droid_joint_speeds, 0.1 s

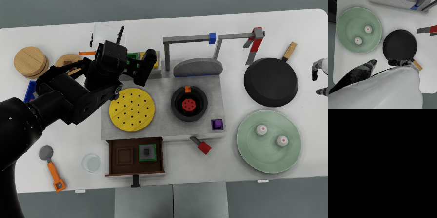R joints 43 -79 50 105 -88 36 -2, 393 -345 215, 6 18 -98, 98 15 9, 22, tips -1 126 192, 0 169 211, -15 120 159, -37 126 154, -58 132 150. L joints -107 9 37 -66 46 -11 35, 541 133 134, 7 14 -99, 99 -17 4, 46, tips 5 97 200, 6 175 212, 18 115 159, 40 119 155, 62 123 151. Camera 150 -4 866, 30 1 -95, -5 -100 -3

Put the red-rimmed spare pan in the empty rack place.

[0.00, 0.00, 0.00, 0.00, 0.00, 0.00, 0.00, 0.73, 0.000, 0.000, 0.000, 0.000, 0.000, 0.000, 0.000, 0.000, 0.000, 0.000, 0.000, 0.000, 0.000, 0.000, 0.000, 0.08, 0.00, 0.06, -0.15, 0.13, 0.29, 0.09, 1.00, 0.000, 0.000, 0.000, 0.000, 0.000, 0.000, 0.000, 0.000, 0.000, 0.000, 0.000, 0.000, 0.000, 0.000, 0.000]
